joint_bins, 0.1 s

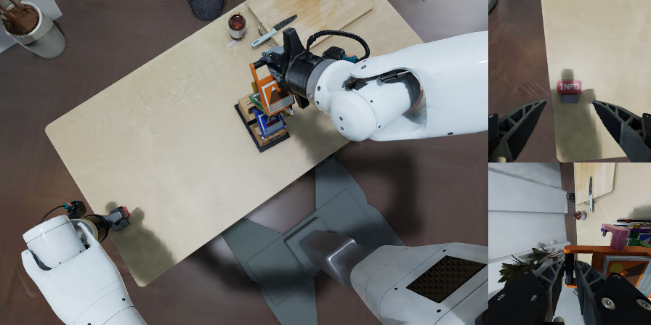R joints 53 -77 -45 -107 -90 -39 10, 530 17 368, 77 13 -63, -64 4 -77, 12. L joints 14 -29 3 -44 -59 58 -36, 473 543 82, 16 -1 -99, -3 -100 0, 78. Camera 304 207 903, 14 -9 -99, -52 -85 0

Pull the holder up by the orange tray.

127 128 127 129 128 129 126 0 128 128 128 128 128 128 128 255
